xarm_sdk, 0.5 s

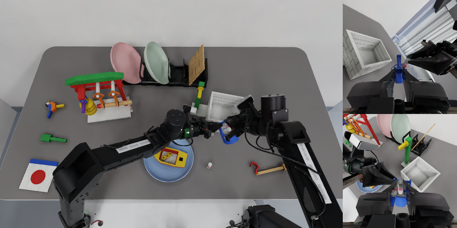R 311 -209 210, 47 45 -75, 62 -78 -8, 14. L 308 -178 176, 26 -94 -22, -56 -33 76, 14. Camera -3 -9 880, 45 -1 -89, 0 -100 1
right.set_servo_cartesian([311.1, -209.2, 210.2, -173.6, -40.6, 34.0])
right.set_gripper_position(135)
left.set_servo_cartesian([307.9, -178.1, 176.1, 106.1, -37.6, 5.2])
left.set_gripper_position(136)

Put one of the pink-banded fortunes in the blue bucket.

right.set_servo_cartesian([313.0, -208.1, 215.8, -174.0, -42.0, 34.5])
right.set_gripper_position(0)
left.set_servo_cartesian([307.8, -178.3, 176.1, 106.2, -37.6, 5.2])
left.set_gripper_position(0)
